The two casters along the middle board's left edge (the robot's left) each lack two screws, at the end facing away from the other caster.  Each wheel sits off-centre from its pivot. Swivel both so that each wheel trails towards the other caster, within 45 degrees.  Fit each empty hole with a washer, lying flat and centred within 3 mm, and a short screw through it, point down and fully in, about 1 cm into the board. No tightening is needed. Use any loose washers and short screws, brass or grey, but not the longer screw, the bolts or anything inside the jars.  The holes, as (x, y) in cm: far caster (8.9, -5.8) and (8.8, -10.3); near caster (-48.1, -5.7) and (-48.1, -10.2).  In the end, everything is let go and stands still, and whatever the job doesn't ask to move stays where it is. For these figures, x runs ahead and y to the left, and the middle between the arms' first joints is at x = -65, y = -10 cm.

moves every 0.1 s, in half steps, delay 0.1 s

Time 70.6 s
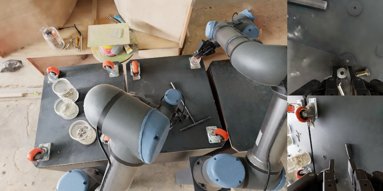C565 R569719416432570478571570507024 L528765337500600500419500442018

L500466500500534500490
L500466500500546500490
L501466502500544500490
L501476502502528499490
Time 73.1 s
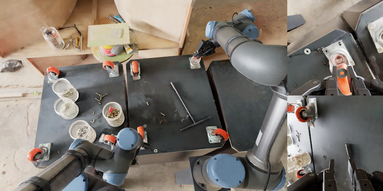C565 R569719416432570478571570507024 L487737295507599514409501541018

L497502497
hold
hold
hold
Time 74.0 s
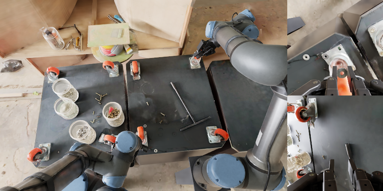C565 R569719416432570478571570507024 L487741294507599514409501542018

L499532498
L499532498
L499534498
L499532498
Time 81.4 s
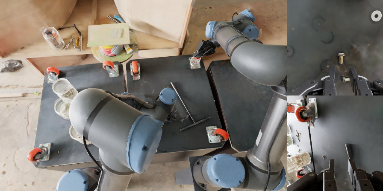C565 R569719416432570478571570507024 L523759335500600500421500561025

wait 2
L498508501
L500516500
L500522500
L499524498
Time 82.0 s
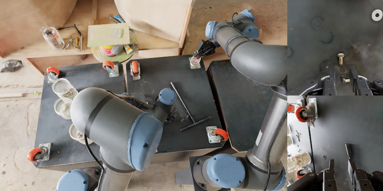C565 R569719416432570478571570507024 L523761335501600500421500561025

L499522498
L499522498
L499514498
L499514498
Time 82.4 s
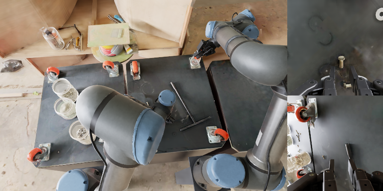C565 R569719416432570478571570507024 L523765335501600500421500561025

L499512498
L499512498
L499506498
hold
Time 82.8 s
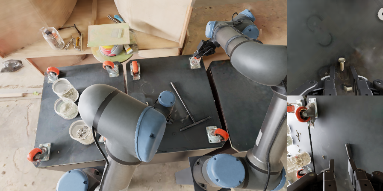C565 R569719416432570478571570507024 L523766335501600500421500561025

hold
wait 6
L500500500500498500475
L500500500500498500475
L500500500500500500476
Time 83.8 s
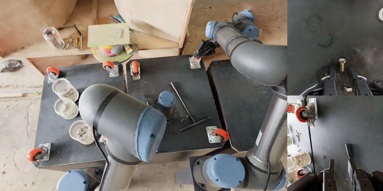C565 R569719416432570478571570507024 L523767335501600500420501561016

L500500500500500500492
L500500500500500500495
L500500500500500500495
L500496500500500500495
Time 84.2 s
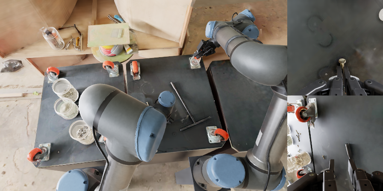C565 R569719416432570478571570507024 L523767335501600500420501560004

L500490500
L500480500
L501470502
L501466502500484500495
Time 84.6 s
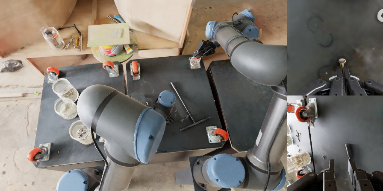C565 R569719416432570478571570507024 L522765335500600500420501561005

L501466502500468500495
L501476502500472500495
L501488504502488499495
L501496504
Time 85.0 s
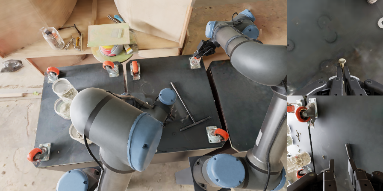C565 R569719416432570478571570507024 L522760335500600499413501549005

L501498504
hold
hold
L497498508498494501495
L485496527495478498495
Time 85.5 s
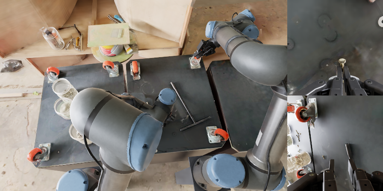C565 R569719416432570478571570507024 L523760335501600500413501548005

L467494560489456493495
L445492591482434487495
L422486617477416483495
L399480634473400480495
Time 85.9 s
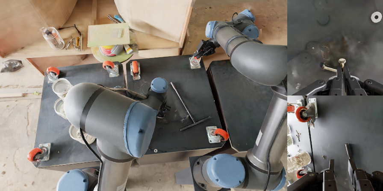C565 R569719416432570478571570507024 L515759347507600493402508520005

L377472645471390479495
L353464650466382479495
L333454647465380475495
L315448638464380473495
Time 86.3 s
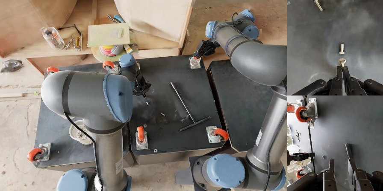C565 R569719416432570478571570507024 L488752377532594486421518441005

L308444624464384473495
L307444605466394472495
L316446585469406473495
L338452563476422475495
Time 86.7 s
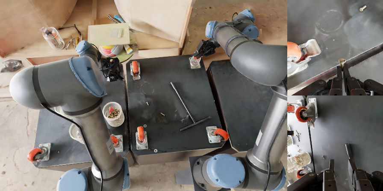C565 R569719416432570478571570507024 L453742397554584497481509402005

L372460546480440482495
L420474526489464487495
L464488512493484494495
L493498503
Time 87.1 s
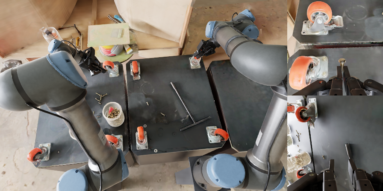C565 R569719416432570478571570507024 L436737403562578506510500400005

hold
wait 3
R491502504
R463508514
R416516527500498496500
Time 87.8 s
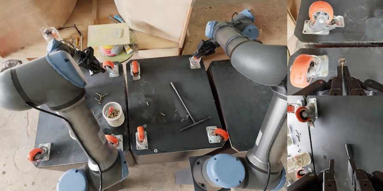C565 R568719417432570478571570507024 L436737403562578506510499400005

R369526539500498494500
R330528543501500491500
R296532539502500493500
R268530526
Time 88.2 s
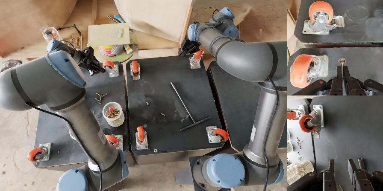C565 R543723423435573478573567508024 L436737403562578506510499400005

R247530508501500497500
R235522489
R232518465501502502500
R243516443500500504500
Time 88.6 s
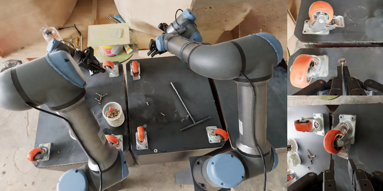C565 R497728424436574479575566508024 L436737403562578506510499400005

R263512427498500507500
R292508420498500507500
R328504424497500508500
R372504433496500506500
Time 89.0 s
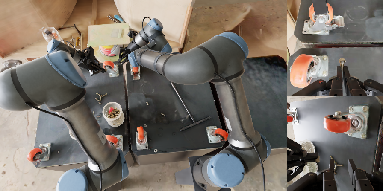C565 R455729412433571479572569508024 L436737403562578506510499400005

R422504457
R466500479
R492502495
hold
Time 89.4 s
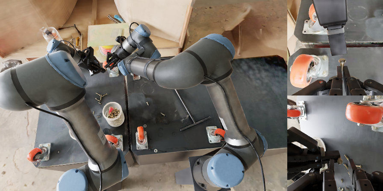C565 R441729405432570478570571507024 L436737403562578506510499400005

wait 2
R495506498
R489510498
R486514497
R485514495
R488512496
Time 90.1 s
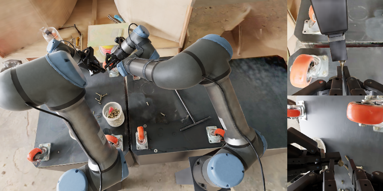C565 R440731404432570478570571507024 L436737403562578506510499400004

R488510496
R493508498
R495506498
R498504501
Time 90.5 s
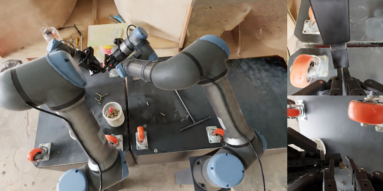C565 R438733404432570478570571507024 L436737403562578506510499400004

hold
R500502500500498500476
R500502500500498500476
R500502500500500500476
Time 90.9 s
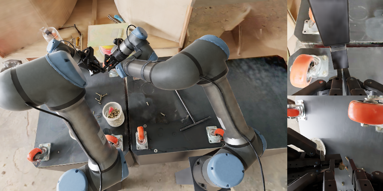C565 R438733404432570477570571507016 L436737403562579506510499400004

R500500500500500500492
R500500500500500500492
R499500498500500500492
hold
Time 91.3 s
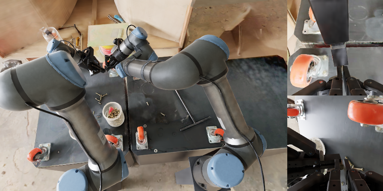C565 R438733404432570477570571507009 L436737403562579506510499400004

hold
hold
hold
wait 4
L500500500502500499520
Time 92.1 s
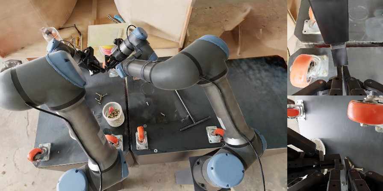C565 R438733404432570477570571507009 L436737403562579506510499400004

L499500498502500499520
L500498500500500500520
L498498501501500502508
hold
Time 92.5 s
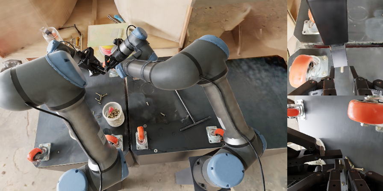C565 R437733403432570477570571507009 L436737403562578506510499400024

hold
L496494500
L491490499
R503496503 L487482499
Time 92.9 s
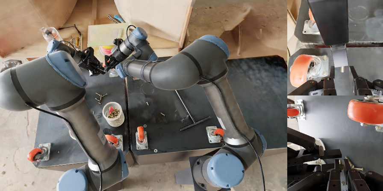C565 R437733403432570477570571507009 L436736403562579506510500400024

R506494504 L480478499
R508494503 L485482499
R510488505 L483482500
R517484504 L483478500
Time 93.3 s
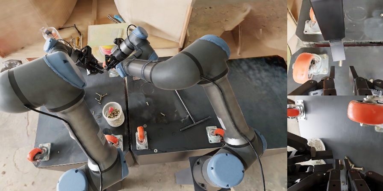C565 R438732404432570477570571507009 L433733402562578506510500400024

R520480507 L477472500
R522480507 L477472500
R517484506 L483482500
R512488504 L492492501
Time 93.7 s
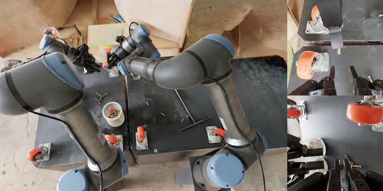C565 R441729405432570477570571507009 L430729402562578506510500400024

R508492503
R507494502
R507494502
R507496502
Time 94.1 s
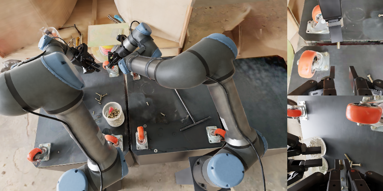C565 R443727405432570477570571507009 L430729402562579506510500400024

R505496502
R505496502
R505496502
R505494502
